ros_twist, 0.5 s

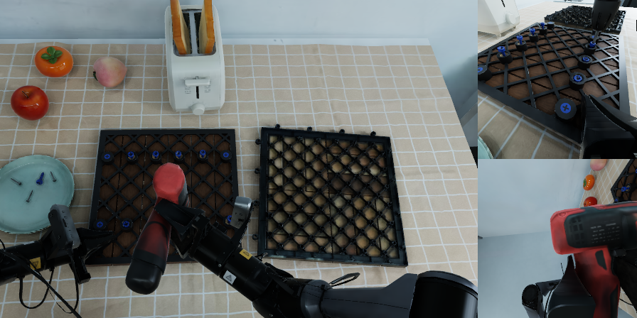R 243 72 213, 63 78 -1, -7 5 -100, 50. L 270 205 28, 37 -80 -48, -91 -41 -1, 2. Camera -3 13 863, 47 -9 -88, -7 -100 7

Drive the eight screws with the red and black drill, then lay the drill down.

right_twist: {linear: {x: 0.002, y: 0.000, z: 0.001}, angular: {x: 0.02, y: -0.02, z: 0.00}}
right_gripper: {position: 0.007}
left_twist: {linear: {x: 0.000, y: 0.000, z: 0.000}, angular: {x: 0.00, y: 0.00, z: 0.00}}
left_gripper: {position: 0.001}
